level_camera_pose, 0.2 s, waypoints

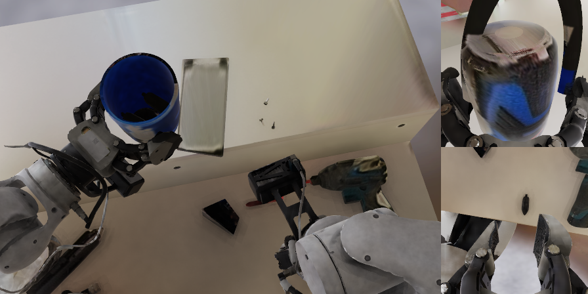R 118 771 145, -7 96 25, 92 -4 40, 43. L -97 661 315, 73 -7 68, -68 0 73, 116. Camera 950, 0 94 35, 100 0 0
R529693286493596525592496540043 L476665329573493568432500573116

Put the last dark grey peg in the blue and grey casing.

R536708282494598520593498537044 L476665329573493568432500573077
